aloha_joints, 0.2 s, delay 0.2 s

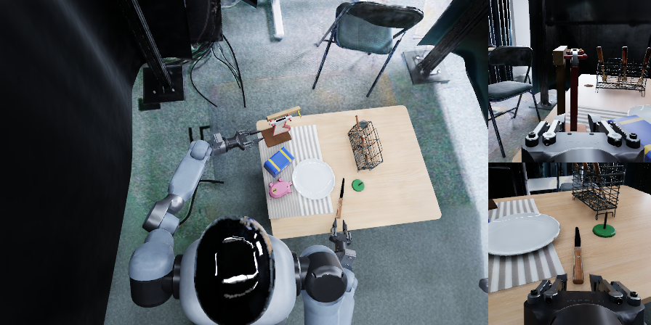R joints -113 87 58 98 21 8 -15, 193 -458 36, 83 -22 -52, -26 -97 -1, 33. L joints 31 -80 3 -50 -14 -10 49, 580 -116 124, 33 -92 -21, -94 -34 0, 34. Camera 33 -9 1393, 31 -2 -95, -2 -100 1
[0.535, -1.401, 0.051, -0.880, -0.248, -0.170, 0.856, 0.33, -1.975, 1.510, 1.004, 1.717, 0.366, 0.146, -0.269, 0.32]

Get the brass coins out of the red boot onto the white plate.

[0.509, -1.429, 0.060, -0.829, -0.242, -0.186, 0.856, 0.21, -1.974, 1.510, 1.006, 1.717, 0.366, 0.146, -0.270, 0.33]
